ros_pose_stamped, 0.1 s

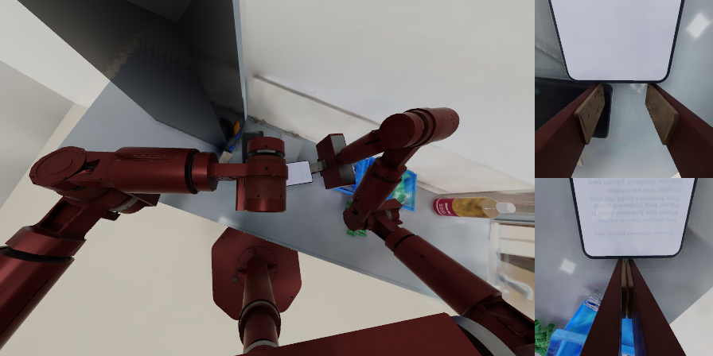R 490 -239 36, -2 10 -99, 100 5 -1, 0. L 478 -61 35, 0 -8 -100, -100 -7 0, 38. Base. Head -8 80. Camera 396 -12 531, 17 -11 -98, -10 -99 9
right_pose: {position: {x: 0.4897, y: -0.2386, z: 0.0364}, orientation: {x: -0.687, y: -0.725, z: -0.030, w: 0.040}}
right_gripper: {position: 0.0000}
left_pose: {position: {x: 0.4776, y: -0.0613, z: 0.0347}, orientation: {x: 0.729, y: -0.683, z: 0.030, w: 0.028}}
left_gripper: {position: 0.0383}
base: {forward: 0.0000, left: 0.0000, turn_left: 0.000}
head: {pan: -0.139, tilt: 1.395}

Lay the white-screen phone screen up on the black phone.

right_pose: {position: {x: 0.4896, y: -0.2386, z: 0.0364}, orientation: {x: -0.687, y: -0.725, z: -0.031, w: 0.040}}
left_pose: {position: {x: 0.4775, y: -0.0613, z: 0.0347}, orientation: {x: 0.730, y: -0.682, z: 0.030, w: 0.028}}
left_gripper: {position: 0.0364}
base: {forward: 0.0024, left: 0.0074, turn_left: 0.019}
